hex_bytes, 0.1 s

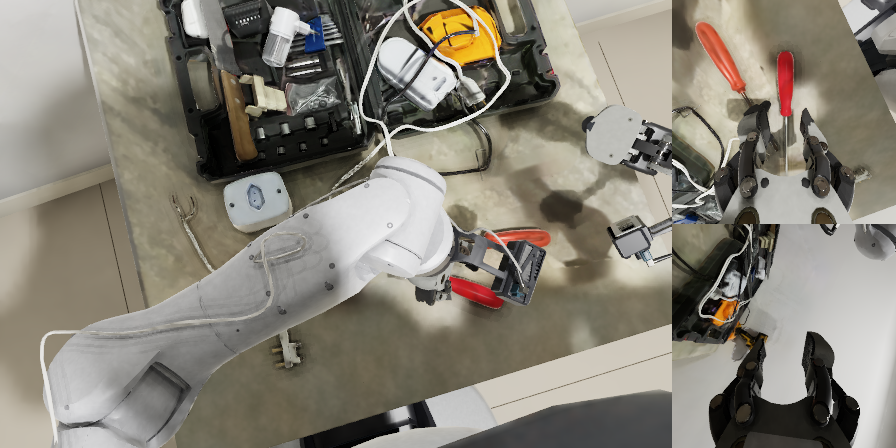R 285 602 221, -89 14 43, -32 -86 -40, 51. L 152 758 68, 39 91 -15, -36 0 -93, 38. Camera 814, 0 98 18, 100 0 0

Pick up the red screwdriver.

80080080080080080094C7EA8078677FC8227F7B2A
